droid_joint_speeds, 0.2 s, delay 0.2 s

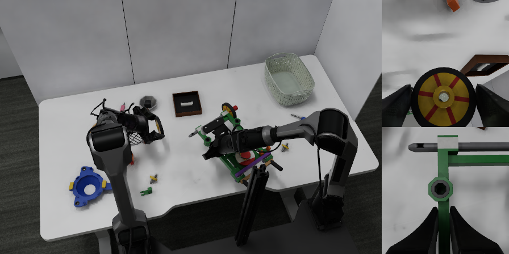R joints 62 100 -56 -43 31 70, 257 -1 105, 50 21 -84, 41 -91 2, 12. L joints 7 109 -63 -60 54 -51, 380 176 105, 20 -69 -69, 98 16 13, 73. Camera -433 230 1231, 57 -12 -81, -21 -98 0

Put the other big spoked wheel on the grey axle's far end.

[0.00, 0.00, 0.00, 0.00, 0.00, 0.00, 1.00, -0.18, -0.06, 0.17, -0.10, 0.06, -0.60, 0.68]
